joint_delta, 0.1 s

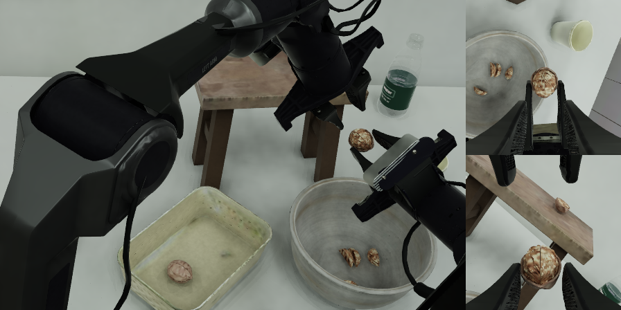R joints 47 91 -24 35 -55 -51, 328 -102 206, 93 31 -17, 35 -75 56, 31. L joints -42 107 -103 -17 59 -61, 329 -54 267, 20 -56 -81, 36 -73 59, 28. Camera -234 214 718, 72 -17 -68, -12 -98 13

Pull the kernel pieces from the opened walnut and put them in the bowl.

R513500503498503499488 L499510506490504496499
